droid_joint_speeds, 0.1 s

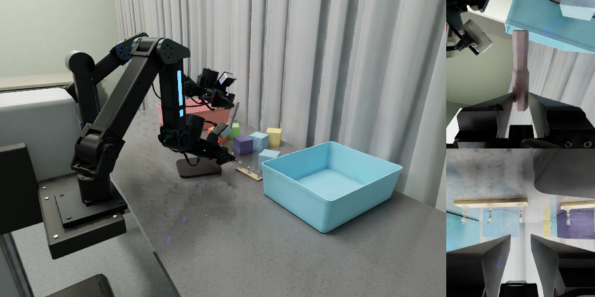R joints 27 136 48 59 27 14, 452 -107 59, 88 -6 -46, 6 100 0, 24. L joints -15 144 97 30 70 0, 503 -55 221, 6 -99 -10, 96 9 -27, 22. Camera -80 -836 470, 52 76 -39, 82 -57 -1

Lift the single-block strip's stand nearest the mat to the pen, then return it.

[0.00, 0.00, 0.00, 0.00, 0.00, 0.00, 0.73, -0.03, 0.31, 0.54, 0.10, 0.25, -0.02, 1.00]
